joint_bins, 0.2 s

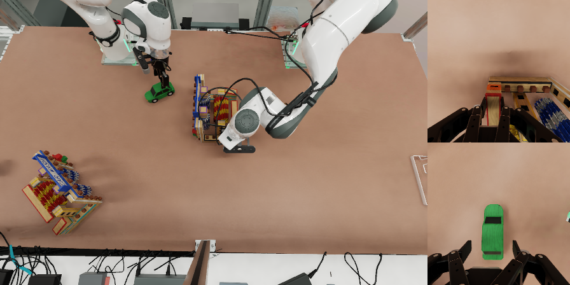R joints -11 -9 68 -156 -10 146 124, 247 -245 103, 12 -23 -97, -87 -49 1, 81. L joints -12 46 -30 -87 13 114 -44, 503 119 81, -26 1 -97, 0 -100 -1, 31. Camera 839 24 935, -32 0 -95, -1 100 0

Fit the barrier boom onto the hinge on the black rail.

128 128 128 128 128 128 128 237 128 127 128 129 128 127 128 166
